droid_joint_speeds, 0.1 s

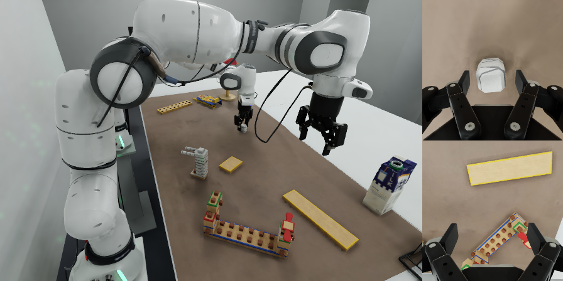R joints -1 10 -8 -89 1 98 -11, 609 -477 278, -1 0 -100, 7 -100 0, 87. L joints -12 46 -23 -72 18 115 30, 685 111 27, 0 1 -100, -89 -46 0, 66. Camera 146 -903 647, 28 80 -53, 95 -33 0

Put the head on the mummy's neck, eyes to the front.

[0.00, 0.00, 0.00, 0.00, 0.00, 0.00, 0.00, 0.00, 0.00, 0.00, 0.00, 0.00, 0.00, 0.00, 0.00, 0.70]
